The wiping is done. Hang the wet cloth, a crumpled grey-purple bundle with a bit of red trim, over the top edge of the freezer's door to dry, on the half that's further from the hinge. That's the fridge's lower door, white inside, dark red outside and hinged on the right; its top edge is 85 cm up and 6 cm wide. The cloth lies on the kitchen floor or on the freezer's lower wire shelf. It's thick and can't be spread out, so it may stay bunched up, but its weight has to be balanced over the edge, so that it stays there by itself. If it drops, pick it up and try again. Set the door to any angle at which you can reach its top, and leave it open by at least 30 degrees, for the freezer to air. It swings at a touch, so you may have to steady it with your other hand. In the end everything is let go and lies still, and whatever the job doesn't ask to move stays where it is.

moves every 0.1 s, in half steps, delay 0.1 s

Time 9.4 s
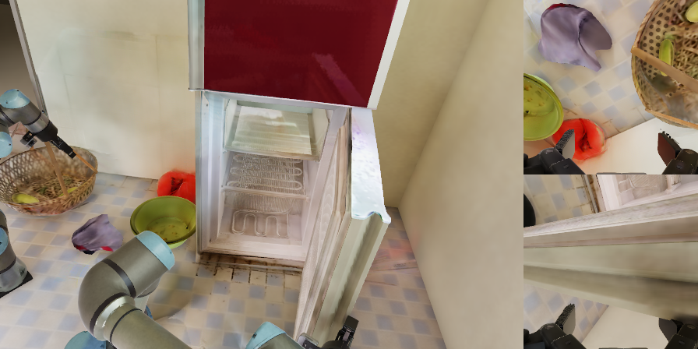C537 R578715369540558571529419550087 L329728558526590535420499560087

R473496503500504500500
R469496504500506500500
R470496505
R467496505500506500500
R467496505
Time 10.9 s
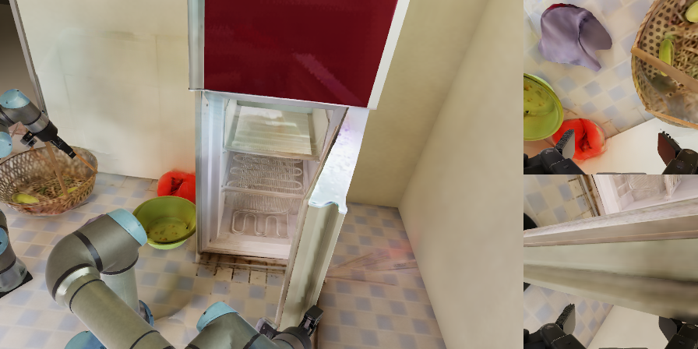C537 R558713372547559566534419548087 L329728558526590535420499560087

R468496509500506500500
R468496509500504500500
R468496509500504500500
R470496511500504500500
R473498508499504501500
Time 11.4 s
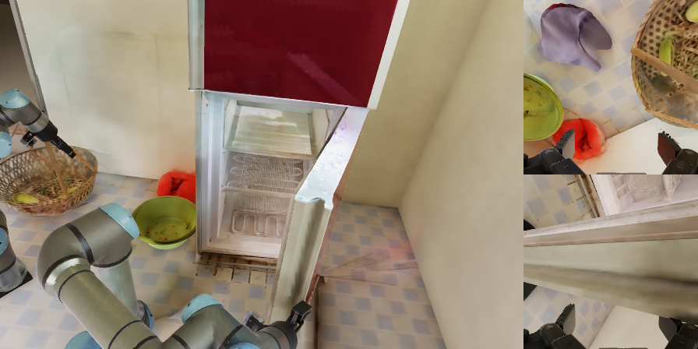C537 R550712375549559564536419546087 L329728558526590535420499560087

R474498510499504501500
R471498510499506501500
R470496511
R470496511500504500500
R470498511500504500500
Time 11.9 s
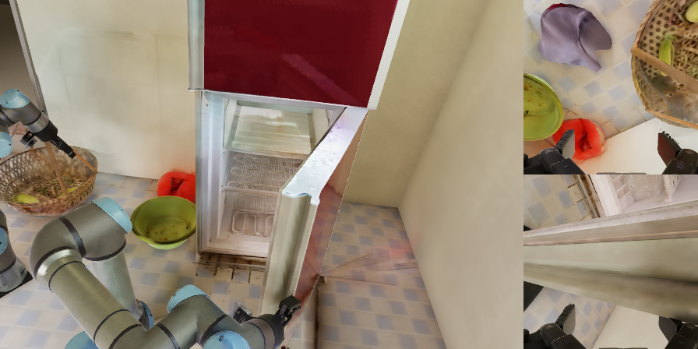C537 R545712377551560562538420546087 L329728558526590535420499560087

R469498514
R474498510500504500500
R475498511500504500500
R472498511500506500500
R471496515
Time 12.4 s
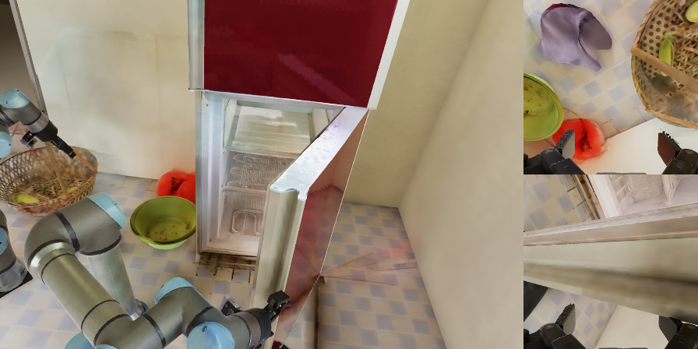C537 R538711379553560560539420545087 L329728558526590535420499560087

R469496514499506501500
R471498515
R469498514499506501500
R480498510
R480498510
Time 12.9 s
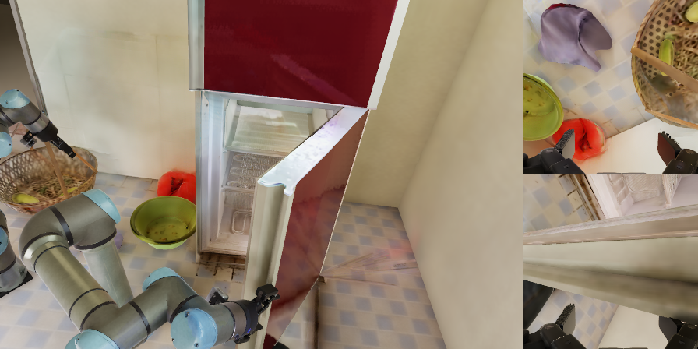C537 R531710383555561557542420544087 L329728558526590535420499560087

R478498511500504500500
R471498515
R471498515500506500500
R472498514
R482498510
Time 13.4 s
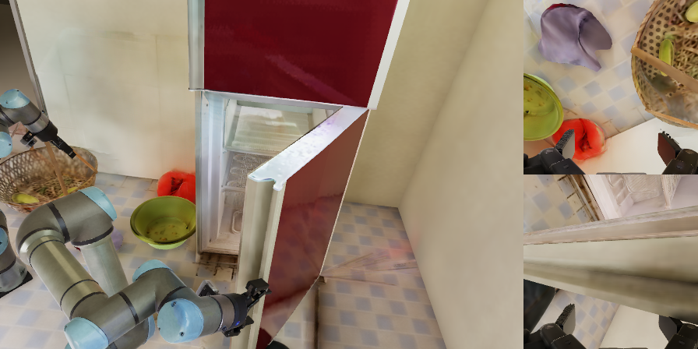C537 R526710385557560556543420543087 L329728558526590535420499560087

R482498510501502501500
R479500513501504501500
R471498518501506501500
R471498518
R481498512499504501500
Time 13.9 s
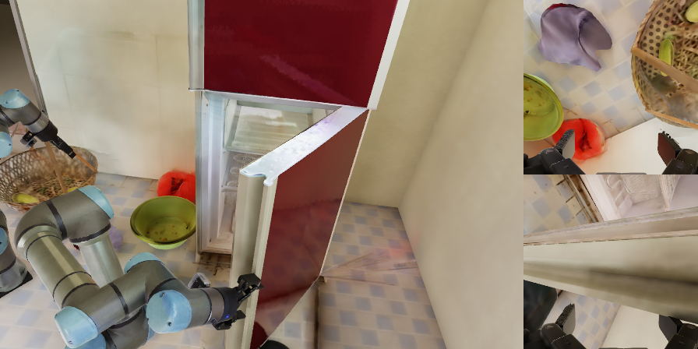C537 R520709389558560554544420541087 L329728558526590535420499560087

R482500510
R484500512499504501500
R479498516
R481498514500504500500
R484498512
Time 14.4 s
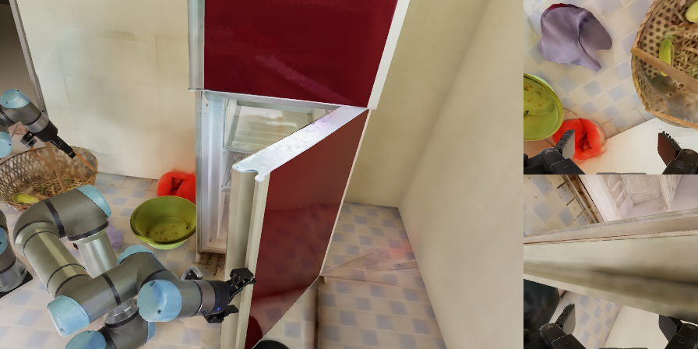C537 R517709391559561553546421541087 L329728558526590535420499560087

R485500510
R487500509501502501500
R487500509
R488498508500504500500
R490500506
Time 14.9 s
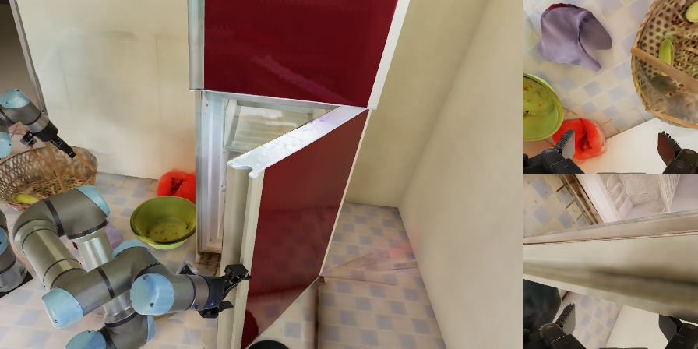C537 R513709394560561552546421540087 L329728558526590535420499560087

R490500506
R493500507
R494500505
R494500505
R494500505501502501500
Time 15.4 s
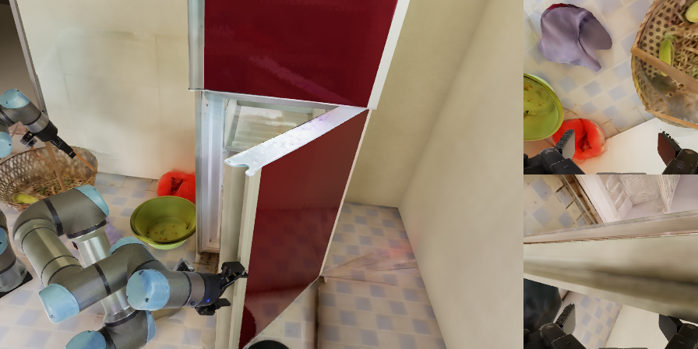C537 R512708395561561551547421540087 L329728558526590535420499560087

R494500505
R494500502
R494500502
R494500502
R496500504
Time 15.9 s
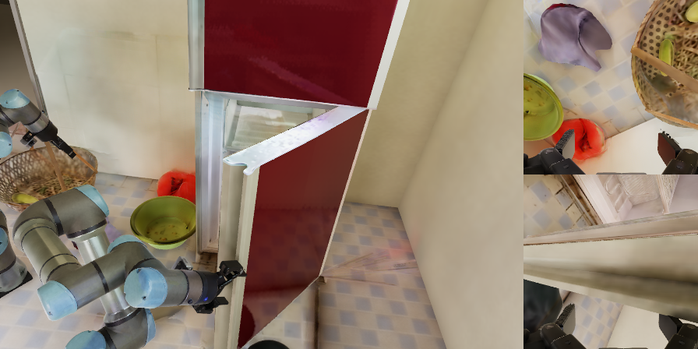C537 R510708396561561551547421539087 L329728558526590535420499560087

R496500504
R496500504500502500500
R496500504
R496500504
R497500503
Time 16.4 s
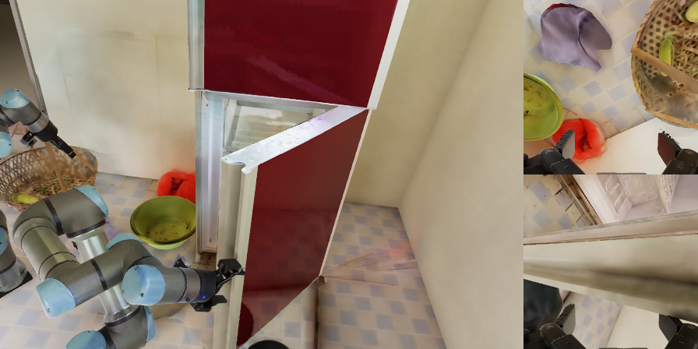C537 R509708397561561550547421539087 L329728558526590535420499560087

R496500504
hold
hold
hold
hold
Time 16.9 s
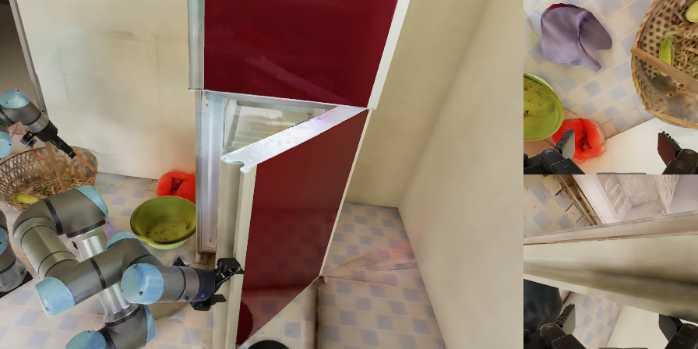C537 R509708397561561550547421539087 L329728558526590535420499560087

hold
R493512493497504505500
R473540476491510514500
R445576453483520529500
R416606433476528540500
R392622417472536549500
R375622410469540552500
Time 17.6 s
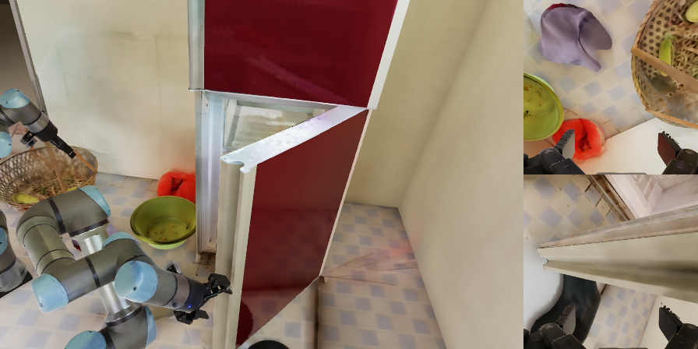C537 R498723388553577534567437539087 L329728558526590535420499560087

R368610411469542552500
R374588422472538546500
R395564439477532537500
R431538462486520523500
R470516484494510508500
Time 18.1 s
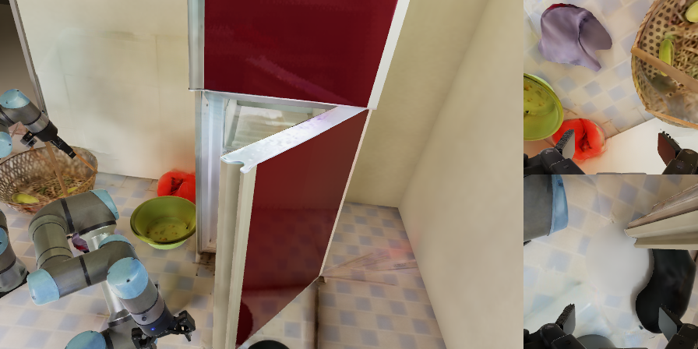C537 R470744371527596503593474525087 L329728558526590535420499560087

R493502495
hold
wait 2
R501500501500498500500
R505500509499492501500
R509502519497484500500
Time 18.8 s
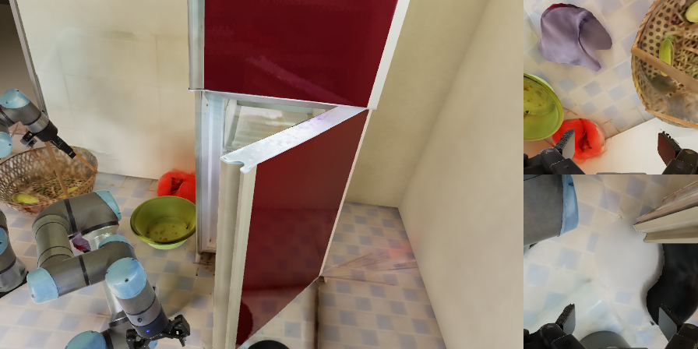C537 R468745369525597501594476524087 L329728558526590535420499560087

R514504528496476498500
R518506538493470495500
R521506551493462495500
R522508564492456494500
R521508575492448494500
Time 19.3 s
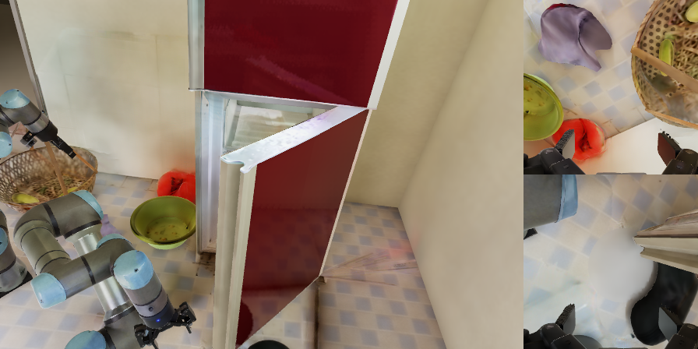C537 R472746379527596503584475549087 L329728558526590535420499560087

R518510586491444492500
R514510597489440491500
R506512607489436491500
R499512616491434490500
R489512623492430488500
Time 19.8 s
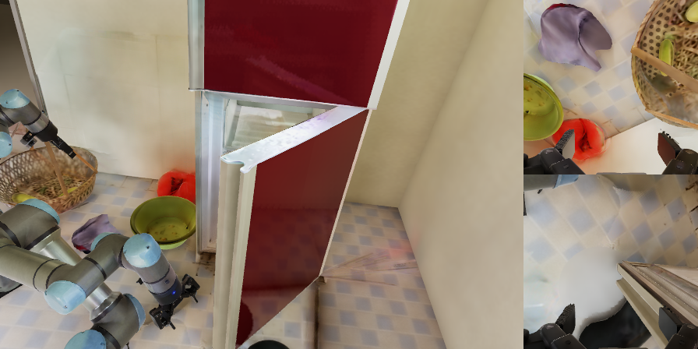C537 R475748402531594509549476584087 L329728558526590535420499560087

R475510629492430485500
R462510632492428485500
R448510634494428484500
R436510632494426484500
R422510629497428484500
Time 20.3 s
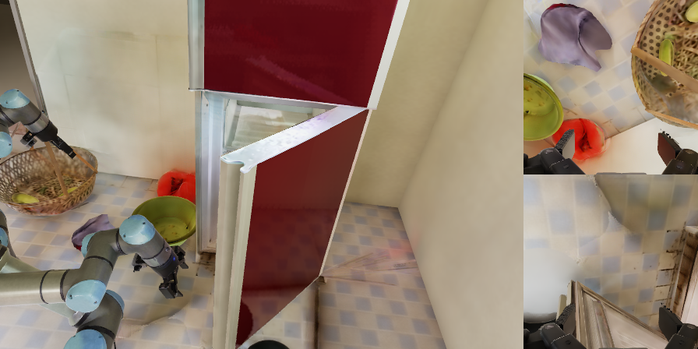C537 R467750429534591522498478597087 L329728558526590535420499560087

R409510621497430484500
R400508610500432484500
R394508600500434484500
R389506588501438486500
R386508577502442487500
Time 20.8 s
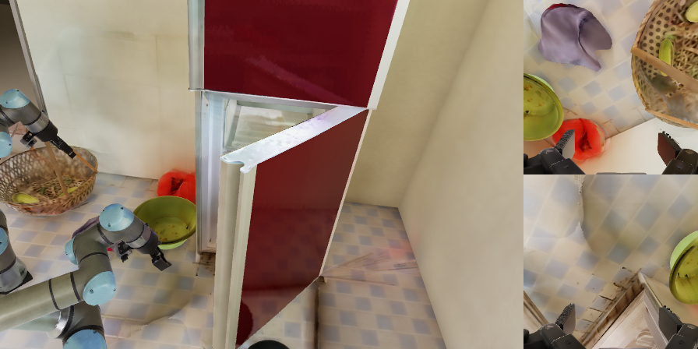C537 R445752455529588538445483582087 L329728558526590535420499560087

R389506561503448489500
R395506550503452489500
R404504540505458490500
R418504528503464492500
R432504520503472495500
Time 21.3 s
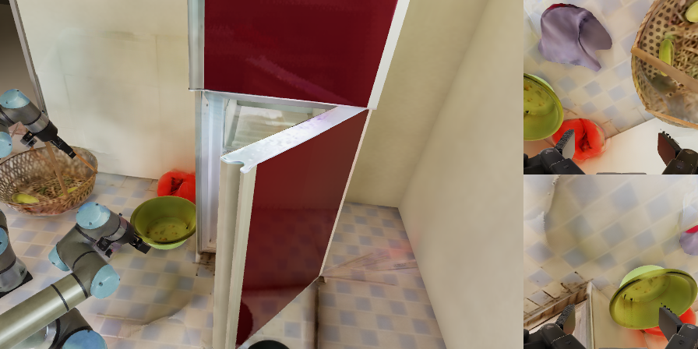C537 R419753469518584551415487551087 L329728558526590535420499560087

R448502514502478496500
R470504508500488497500
R487502503
hold
hold
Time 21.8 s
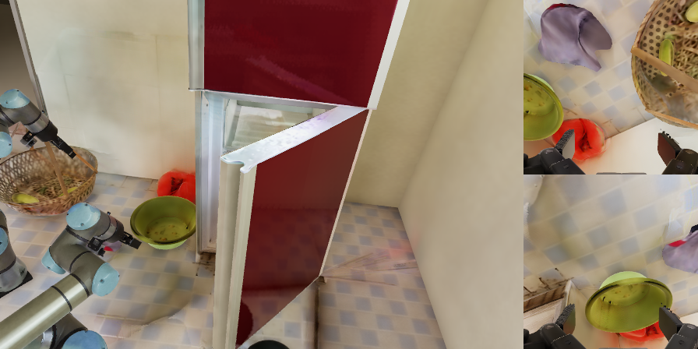C537 R412753470515583554410489542087 L329728558526590535420499560087

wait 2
R501500504
R500500516501496499500
R501500534503494497500
R497502554503490495500
R493506573503488495500
R486512587505486493500
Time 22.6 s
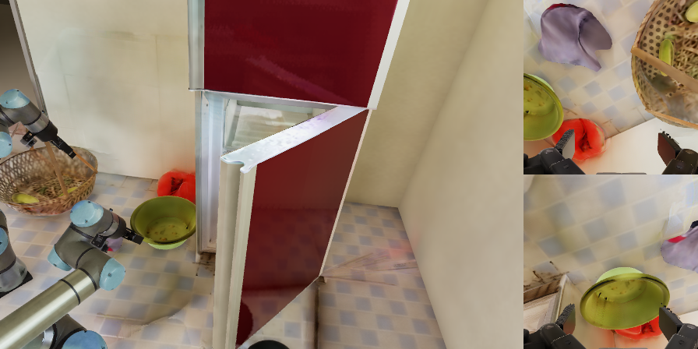C537 R412753477514582555408490538087 L329728558526590535420499560087

R477520601506484492500
R464530610508482491500
R448540619508480491500
R432550619509480492500
R415562615510480494500
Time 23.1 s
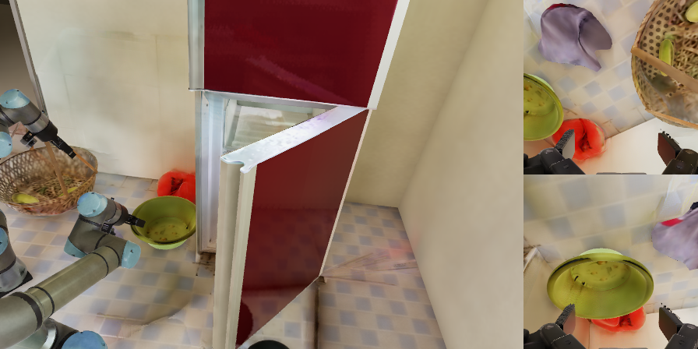C537 R404760502512578561403495525087 L329728558526590535420499560087

R401572609512480492500
R388582597512480492500
R379588584512480495500
R373592565510482496500
R372592549511482498500
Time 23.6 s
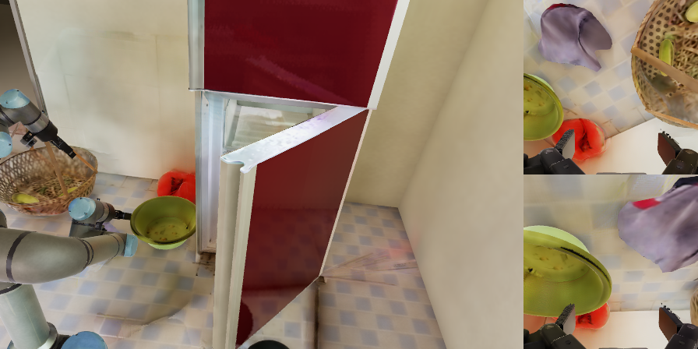C537 R377780526504571570400498507087 L329728558526590535420499560087

R378590531510484496500
R388586519511486498500
R403576508509488498500
R421562501507490499500
R439546498506492500500
